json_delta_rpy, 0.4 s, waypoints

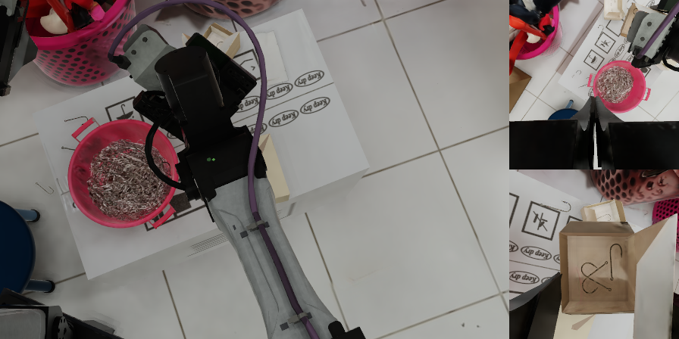R 403 147 145, 57 48 -66, 82 -41 41, 73. L 305 291 354, 65 -12 -75, -17 -98 1, 0. Camera 148 -29 966, 20 8 -98, 38 -92 0

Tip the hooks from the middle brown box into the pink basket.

{"right": {"position": {"x": -21.6, "y": 9.6, "z": 46.7}, "rotation": {"roll": -12.7, "pitch": -18.2, "yaw": 12.5}, "grip": 0.79}, "left": {"rotation": {"roll": 0.1, "pitch": 0.0, "yaw": 0.1}}}
